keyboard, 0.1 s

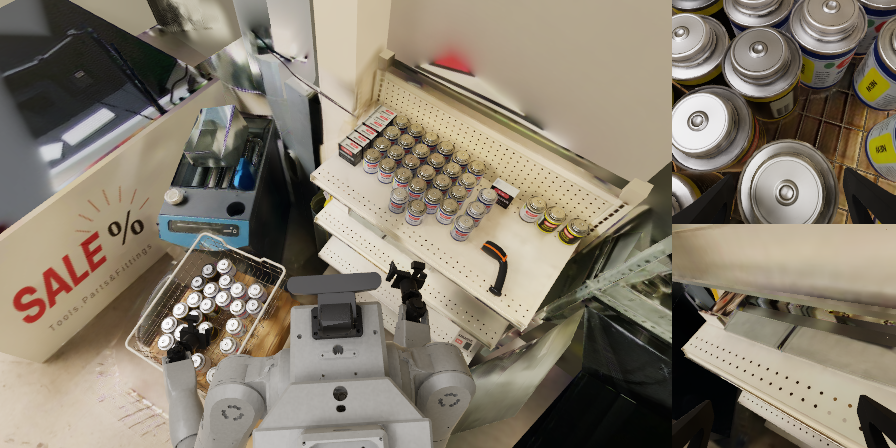R 220 1288 555, -2 39 92, 95 30 -10, 89. L -573 1508 386, 8 73 68, 99 0 -12, 67. Camera 1197, -2 87 50, 100 2 0

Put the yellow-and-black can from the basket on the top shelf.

-
